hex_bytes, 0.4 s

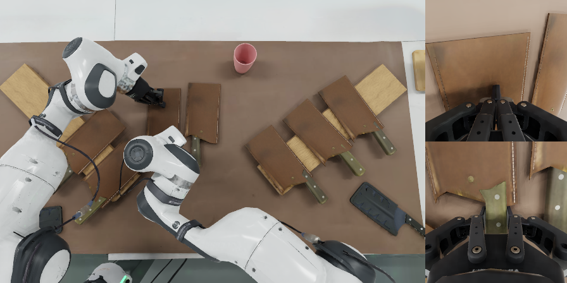R -158 845 63, 1 99 10, 100 0 -8, 34. L -188 836 239, 46 87 -18, 88 -47 0, 0. Camera 860, 0 99 12, 100 0 0

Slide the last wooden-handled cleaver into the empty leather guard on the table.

7E88047FF7F97EC803F078027FC7FD800800800FFF
